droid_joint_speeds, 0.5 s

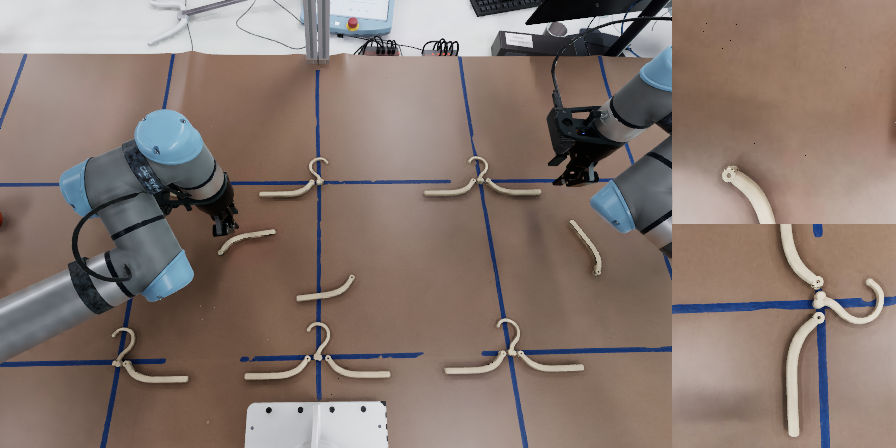R joints 62 -77 91 -78 128 -51, 562 -530 105, 0 0 -100, 100 -5 0, 45. L joints -38 -124 -89 -100 -117 201, 489 174 57, 0 -5 -100, 100 8 0, 32. Camera 190 -22 798, 36 -3 -93, -3 -100 2

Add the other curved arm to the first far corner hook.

[0.00, 0.00, 0.00, 0.00, 0.00, 0.00, 0.49, 0.04, -0.01, 0.02, -0.03, 0.03, -0.09, 0.64]
